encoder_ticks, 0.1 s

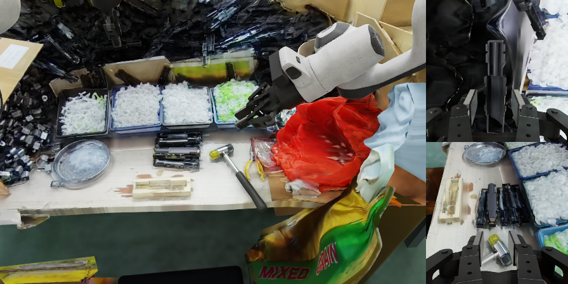R joints -21 50 42 -100 -142 211 26, 501 -125 144, 8 77 -63, 99 -11 -1, 28. L joints -20 61 -5 -35 8 105 19, 784 188 223, 17 1 -99, -98 -4 -17, 38. Camera -124 -13 727, 69 -4 -72, -8 -100 -2
1809,2621,2527,908,427,4452,2343,28,1825,2746,1993,1653,2145,3242,2270,38

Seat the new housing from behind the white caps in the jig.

1789,2605,2526,888,418,4459,2336,28,1825,2746,1993,1653,2145,3242,2270,38
